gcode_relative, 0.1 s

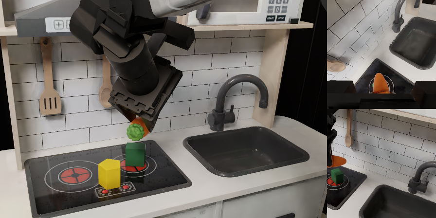R 420 134 103, 56 -47 -68, -76 -61 -21, 36. Camera -121 339 358, 85 -39 -37, -40 -92 4

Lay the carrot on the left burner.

G91 G1 X-0.1 Y9.2 Z-0.7 A0.1 B-0.1 C0.1 S29.8
